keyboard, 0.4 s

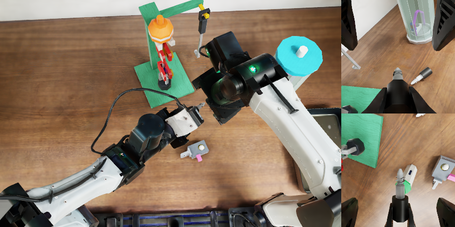R 87 668 295, -24 95 21, 57 32 -76, 77. L 46 702 275, 68 35 65, 57 30 -76, 22. Camera 890, -1 93 36, 100 1 0

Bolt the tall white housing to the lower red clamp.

R> d2 f2 s9 k2 q15 l2 x1 L> a37 r5 s21 q4 l1 x22
